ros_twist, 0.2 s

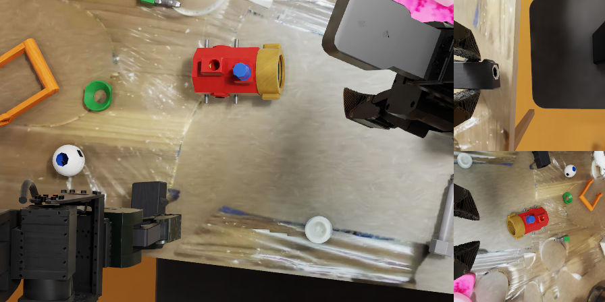R 283 -149 152, 18 53 -83, 94 -34 -1, 30. L 136 110 33, 10 0 -99, 4 100 0, 39. Camera 146 -210 901, 8 25 -96, 2 -97 -25

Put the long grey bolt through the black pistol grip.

right_twist: {linear: {x: 0.000, y: 0.000, z: 0.000}, angular: {x: 0.00, y: 0.00, z: 0.00}}
right_gripper: {position: 0.031}
left_twist: {linear: {x: 0.063, y: -0.038, z: 0.148}, angular: {x: -0.49, y: -0.02, z: 0.48}}
left_gripper: {position: 0.000}
